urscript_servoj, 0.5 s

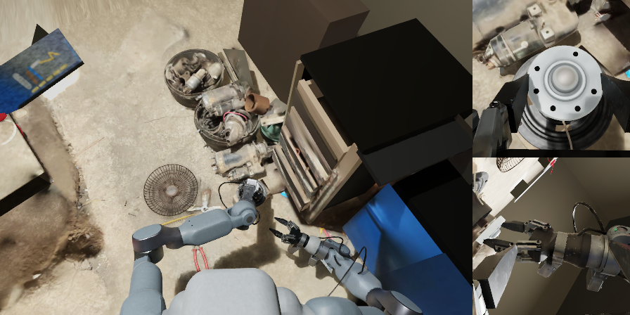R joints -62 40 -19 70 -98 -20 62, 363 -160 239, 51 86 5, -69 37 63, 85. L joints 18 -75 53 -81 -86 18 -57, 551 -81 191, 63 -15 -76, -24 -97 0, 63. Camera 56 -19 1521, 44 0 -90, -3 -100 -2
servoj([-1.0797, 0.6913, -0.3306, 1.2222, -1.7122, -0.3532, 1.0837]) # right
rq_move(41) # right
servoj([0.3163, -1.3143, 0.9181, -1.4071, -1.5049, 0.3070, -0.9872]) # left
rq_move(97) # left

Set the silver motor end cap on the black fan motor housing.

rq_move(38) # right
servoj([0.3233, -1.3228, 0.9276, -1.3743, -1.4913, 0.2924, -0.9631]) # left
rq_move(126) # left
